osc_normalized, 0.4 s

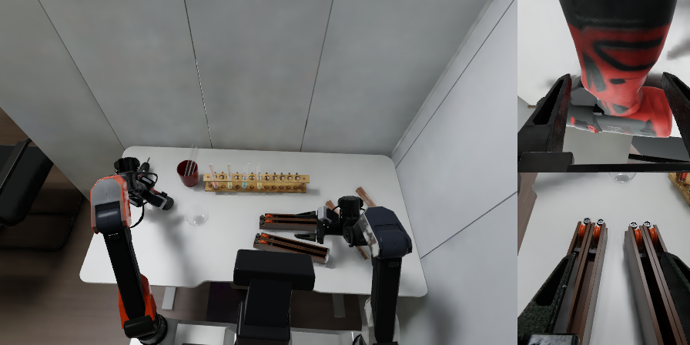R 329 -109 113, 4 97 -24, 100 -4 1, 64. L 443 467 40, 37 6 -93, -86 41 -32, 71. Camera -92 4 1042, 56 3 -83, 8 -100 1

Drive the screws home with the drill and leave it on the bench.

[0.000, 0.000, 0.000, 0.000, 0.000, 0.000, -0.37, 0.013, -0.001, -0.065, 0.000, 0.000, 0.000, -0.51]
